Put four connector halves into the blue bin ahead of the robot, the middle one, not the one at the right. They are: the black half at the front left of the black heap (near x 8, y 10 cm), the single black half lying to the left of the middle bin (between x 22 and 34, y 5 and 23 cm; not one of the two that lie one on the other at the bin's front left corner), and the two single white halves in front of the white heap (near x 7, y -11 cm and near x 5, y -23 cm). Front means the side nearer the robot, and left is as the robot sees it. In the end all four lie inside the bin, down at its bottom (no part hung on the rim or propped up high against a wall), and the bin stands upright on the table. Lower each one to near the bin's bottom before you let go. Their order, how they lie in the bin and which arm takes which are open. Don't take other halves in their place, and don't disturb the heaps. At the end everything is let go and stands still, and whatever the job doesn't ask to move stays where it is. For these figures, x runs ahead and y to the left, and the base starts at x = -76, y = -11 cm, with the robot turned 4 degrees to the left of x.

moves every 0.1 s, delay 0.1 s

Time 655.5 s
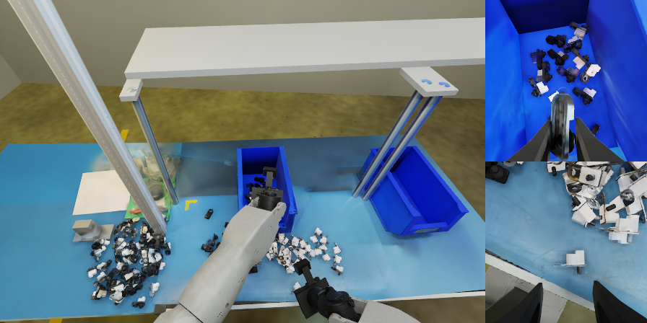C549 R548711298478588542589500546043e642628214 L521690374503577564599504491021e467646244 E500549

Re504496506 L502530517492504500490
Re505496507 L500531515492504500490e497486531
R503498504 L499532513492503501490e497485531
R501499503 L497530510494503501490
L496526507496501502490
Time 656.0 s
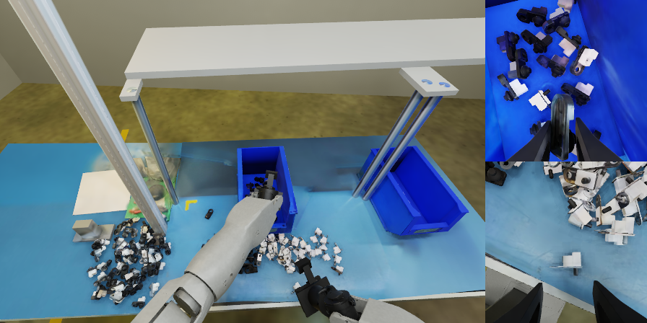C549 R549710299478588542589500546043e643627215 L524707379509585551598501482021e468641256 E500549

L497520503
L500517500498500501490
L503516497
L505513497499501500490
Re504497505 L503510499e499496507
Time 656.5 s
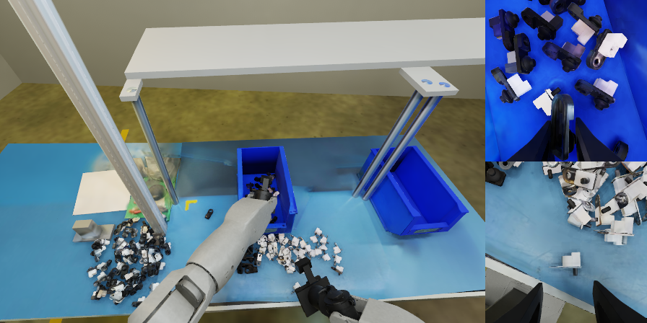C549 R549710299479588542589500546043e643627215 L521716378508587548598501483021e469639260 E500549

Re504496505 L501506501499500501490e497495508
R501499501 L499503503
R502499501 L497504503
L499506501
L500508498
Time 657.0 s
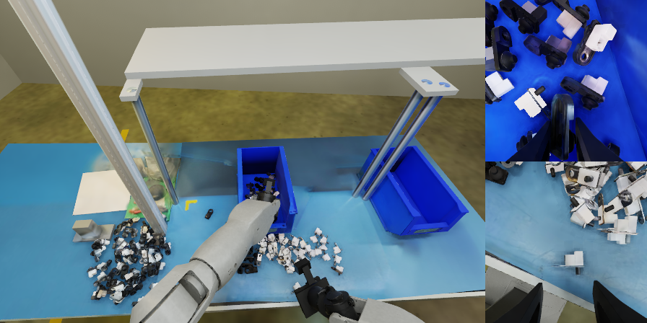C549 R548710299478588542589500546043e644627217 L523719378508588547598501482021e469638262 E500549

L500506499
L500503500
Le497498504
Le497498503
hold
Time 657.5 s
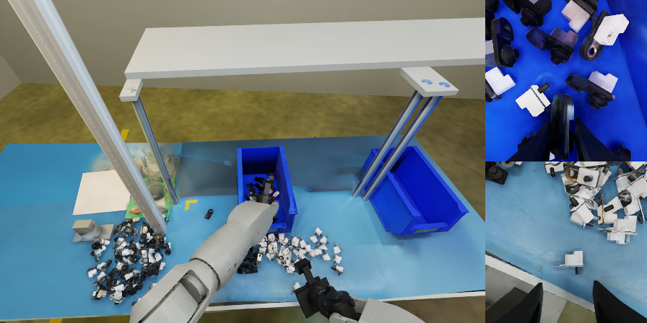C549 R548710299478588542589500546043e644627217 L524722377509588546598501481021e469637262 E500549

L498498502
L499499502
L499499502
hold
L499499502
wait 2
R498509505500500500521 L500499501500500500514
R496518509500500500521 L499499501500500500511
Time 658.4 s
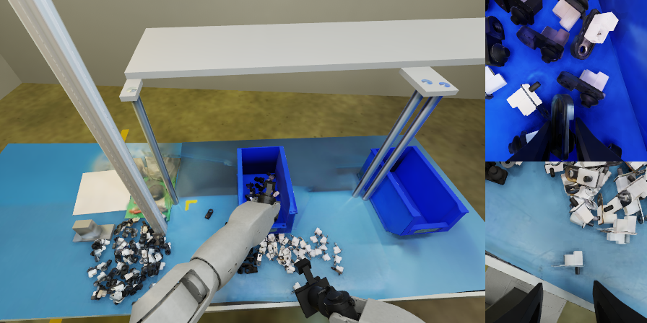C549 R549711299479588542589500546051e643627217 L524721377509588546598500481022e469637263 E500549

R495522510500500500512 L499499501500500501508
R493521508
R494518503 L500484503503500499500
R496516501 L499470505507500499500
R498510501 L498474505506500499500
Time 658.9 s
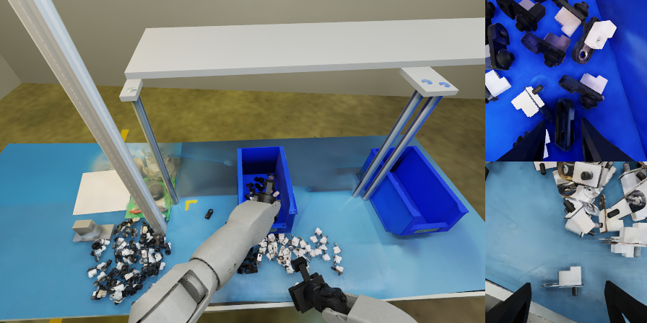C549 R548720303479588543589500545063e639630219 L525715379509586551598500481030e467638262 E500549

R498507500 L496476502505498499500e484503495
R498507500 L496471500505496499500e485504493
R497507500 L496465501506496498500
R497508499 L497465500506495499500
R498507499 L496465498505493498500
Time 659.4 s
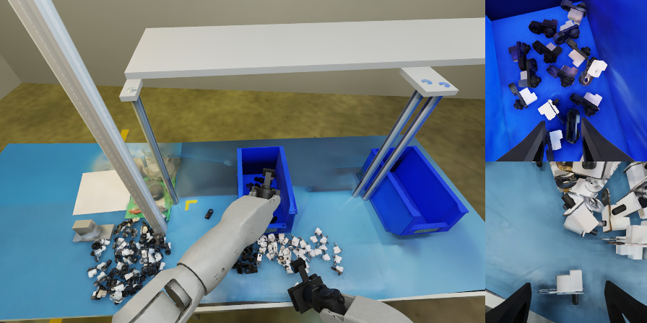C549 R548723303479588543589499545063e638631219 L521699381506580559599502488030e461640258 E500549

R497506500 L498465496505493498500
R497505500 L493467495505494498500
R497504500 L488469494505495498500
R497504500 L485470495505496498500
R498505499 L474476495504497498500
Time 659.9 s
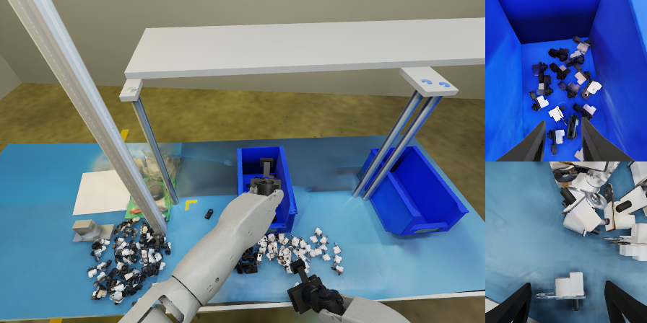C549 R548725303479588543589499545063e637632219 L518681379503574567600499498030e457643252 E500549

R498505499 L469481495503499498500
R498503499 L464487495503501499500
R497501499 L464492495503502499500e470502485
R497501499 L464497494502503499500e468500486
R497501500 L464501493501504499500
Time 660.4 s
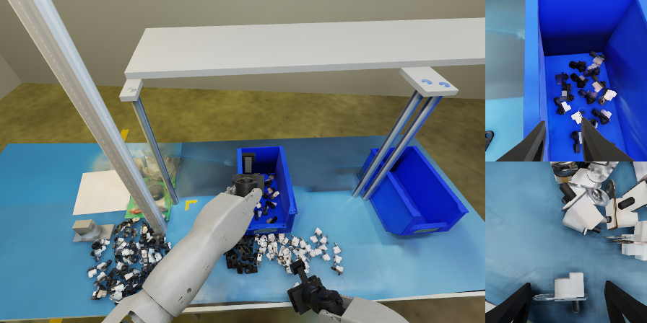C549 R548726303479588543589499545063e637632219 L502673378506569572600494497030e444643246 E500549

R497501499 L463505494500506500500
L462508494499506500500
L462513494498506501500
L465515494498506501500
L467519495498506502500e462484500
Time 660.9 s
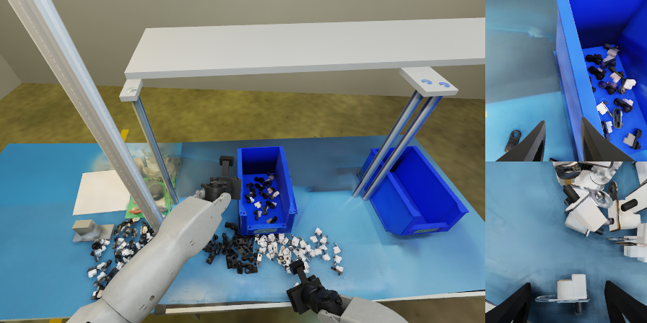C549 R547726303479588543589499545063e636632220 L486677375515570570599493485030e427639242 E500549

L469522495497507503500e465483502
L470526495496507504500
L470524498496506504500
L474524499496507504500
L476525499496507504500
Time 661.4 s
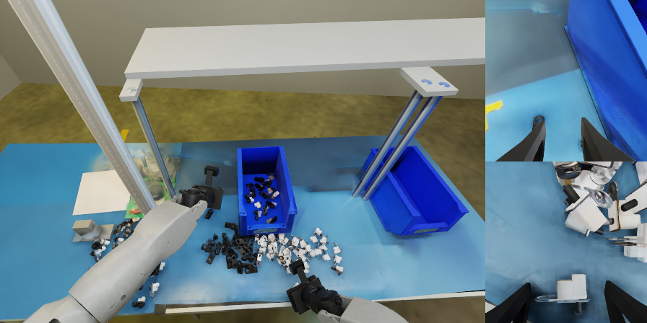C549 R547726303479588543589499545063e636632220 L474689372521575563596495473030e414633242 E500549

L479529497496506505500
L480527498496505505500
L487518499497503503500e493492508
L490513502498502502500e494492509
L489511503498502502500
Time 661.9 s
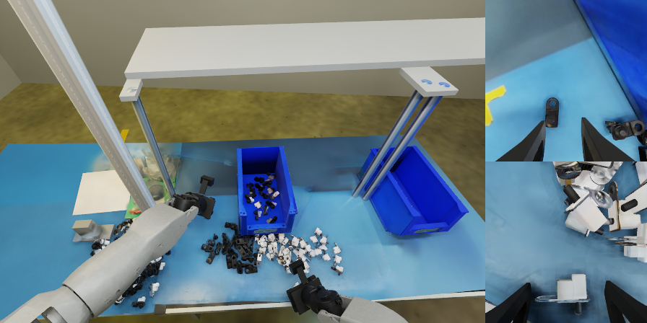C549 R547726303479588543589499545063e636632220 L468702369522581555593499464030e411630245 E500549

L490512502498502503500
L491511501498502503500
L496507500
L497506500498500501500
L497506500
